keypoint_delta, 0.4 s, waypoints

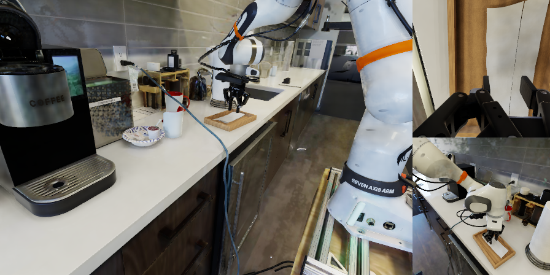R 154 314 1056, -2 100 1, -78 -3 63, 42. Camera 375, 2 41 91, 100 -6 0

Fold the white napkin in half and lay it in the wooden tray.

R489401480543498468471502525
